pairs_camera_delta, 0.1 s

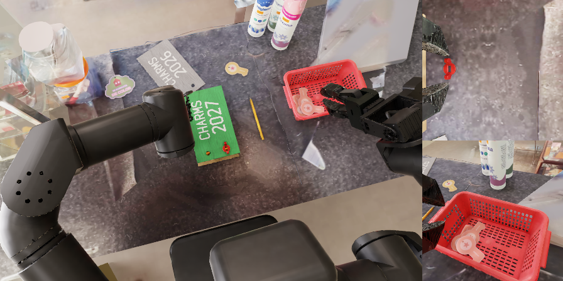R 301 -116 846, -35 -32 88, 42 79 45, 23. L -95 -10 937, 0 25 97, -24 -94 25, 41. Camera 931, 0 -26 -97

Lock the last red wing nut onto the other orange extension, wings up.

R: position x=+0 y=+0 z=+0 rotation rx=+0.0 ry=+0.1 rz=+0.0 grip=+1 | L: position x=+1 y=+3 z=+8 rotation rx=-0.1 ry=+0.0 rz=+0.0 grip=+1
